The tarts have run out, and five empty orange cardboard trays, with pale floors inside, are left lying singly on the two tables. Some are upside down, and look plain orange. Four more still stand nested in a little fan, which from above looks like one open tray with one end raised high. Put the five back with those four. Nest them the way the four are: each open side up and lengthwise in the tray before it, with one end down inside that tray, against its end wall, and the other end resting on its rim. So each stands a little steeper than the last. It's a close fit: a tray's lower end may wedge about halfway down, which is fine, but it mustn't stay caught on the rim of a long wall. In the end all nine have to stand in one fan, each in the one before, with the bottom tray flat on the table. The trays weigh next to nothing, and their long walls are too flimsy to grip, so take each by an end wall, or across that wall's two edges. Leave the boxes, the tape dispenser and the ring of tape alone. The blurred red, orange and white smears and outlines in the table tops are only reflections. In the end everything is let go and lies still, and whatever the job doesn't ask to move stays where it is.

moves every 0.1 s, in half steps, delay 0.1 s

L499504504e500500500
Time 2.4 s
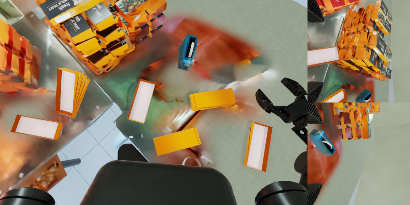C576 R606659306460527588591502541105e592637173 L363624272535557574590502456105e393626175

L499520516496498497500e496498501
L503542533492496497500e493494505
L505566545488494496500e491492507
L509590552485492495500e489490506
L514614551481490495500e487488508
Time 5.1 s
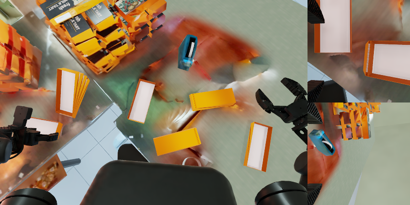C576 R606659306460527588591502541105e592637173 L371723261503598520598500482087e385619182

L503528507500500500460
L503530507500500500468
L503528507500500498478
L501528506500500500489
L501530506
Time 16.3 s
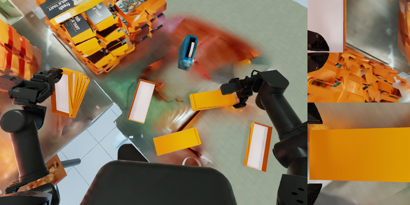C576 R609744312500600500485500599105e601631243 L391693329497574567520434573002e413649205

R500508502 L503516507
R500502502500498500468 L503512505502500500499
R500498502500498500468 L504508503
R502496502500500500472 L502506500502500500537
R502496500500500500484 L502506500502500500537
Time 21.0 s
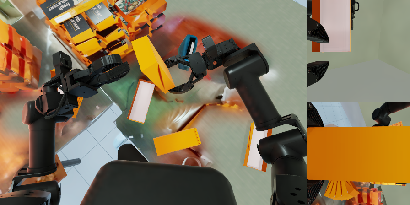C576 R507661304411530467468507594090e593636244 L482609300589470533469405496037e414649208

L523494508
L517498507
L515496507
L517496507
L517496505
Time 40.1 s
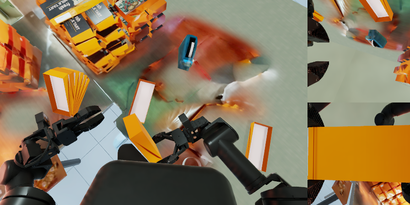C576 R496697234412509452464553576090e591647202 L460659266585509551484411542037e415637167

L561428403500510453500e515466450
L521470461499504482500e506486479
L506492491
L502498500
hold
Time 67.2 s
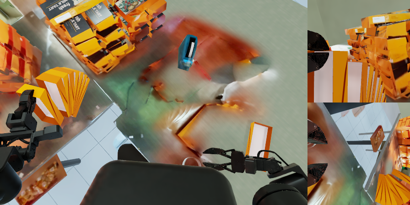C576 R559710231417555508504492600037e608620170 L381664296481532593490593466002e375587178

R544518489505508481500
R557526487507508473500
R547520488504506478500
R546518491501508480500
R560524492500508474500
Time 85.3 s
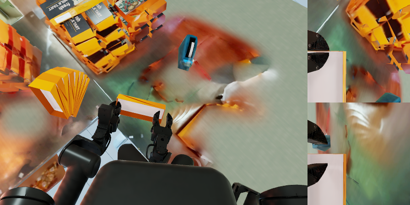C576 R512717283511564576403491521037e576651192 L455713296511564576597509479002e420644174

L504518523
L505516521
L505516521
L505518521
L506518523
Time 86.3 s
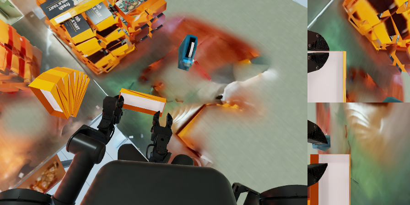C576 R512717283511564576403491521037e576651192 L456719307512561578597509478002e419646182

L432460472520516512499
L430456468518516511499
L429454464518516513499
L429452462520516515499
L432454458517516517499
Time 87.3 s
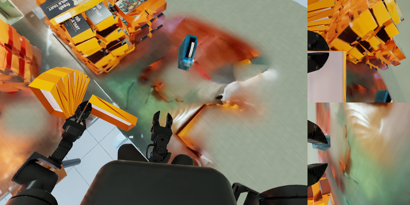C576 R512717283511564576403491521037e576651192 L423693290523535591579548462002e393619167

L441458456515512529499
L441460456515512531499
L440462460513512533499
L439462463512512535499
L438460473512510535499
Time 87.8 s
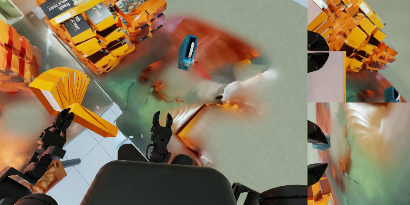C576 R512717283511564576403491521037e576651192 L409681281524528593558573463002e389606162

L437462477512508535499
L438462485512508537499
L437464491512508537499
L439462502512508537499
L438464508512508537499
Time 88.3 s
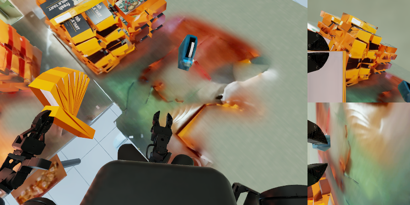C576 R512717283511564576403491521037e576651192 L394672278524525594529591469002e388599160

L440462516512510537499
L444462521510510536499
L449460526510508534499
L451462528512508535499
L468478519507504521499
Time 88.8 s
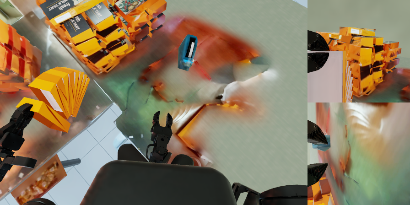C576 R512717283511564576403491521037e576651192 L381662283524523594497597477002e386596161

L487492508503500507499
hold
hold
hold
hold
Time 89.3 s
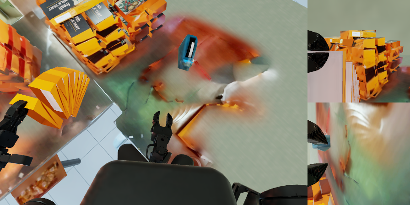C576 R512717283511564576403491521037e576651192 L380661284524522595494598479002e385597163

L503508509
L505516517
L509518520
L507518521498500500499
L506518523
L508516526498500500499
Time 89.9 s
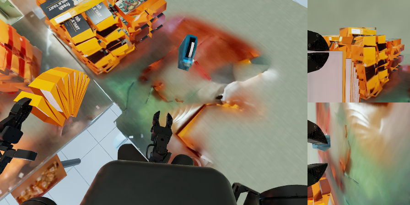C576 R512717283511564576403491521037e576651192 L381665289524523595494597478002e383599166

L506510515
L504510515
L505514521498500502499
L505510517
L504506511
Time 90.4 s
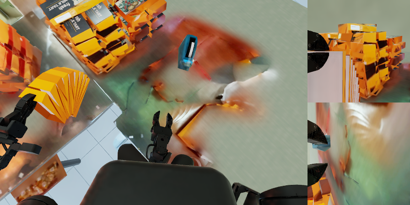C576 R512717283511564576403491521037e576651192 L382668294523524594493597477002e382601169

L504508511502500498499
L502506511
L501504508504500499499
L499500504502500498537
L502502502500500500537
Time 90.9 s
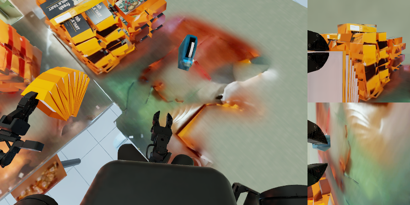C576 R512717283511564576403491521037e576651192 L383669295524522595494598479008e381602171

L500500500500500500530
L501498496500500500512
L498494486
L496490477
L492488472
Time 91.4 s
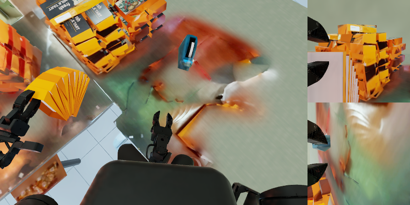C576 R512717283511564576403491521037e576651192 L382668293523522595494598479037e382601169

L494488475
L491474458
L486460439
L481454432
L483454434
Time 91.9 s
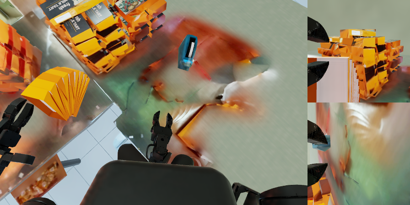C576 R512717283511564576403491521037e576651192 L379661282524522595494598479037e386596162

L490472462
L496492487
hold
hold
hold
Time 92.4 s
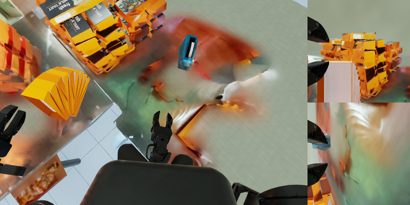C576 R512717283511564576403491521037e576651192 L378657277523522595494598479037e388593157

hold
hold
hold
hold
hold
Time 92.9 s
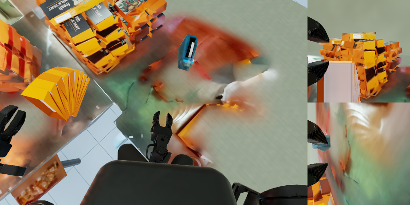C576 R512717283511564576403491521037e576651192 L378657277524522595494598479037e388593157

hold
hold
hold
hold
hold
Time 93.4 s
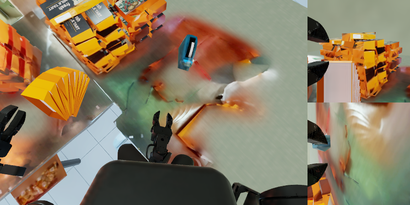C576 R512717283511564576403491521037e576651192 L378657277524522595494598479037e388593157

done
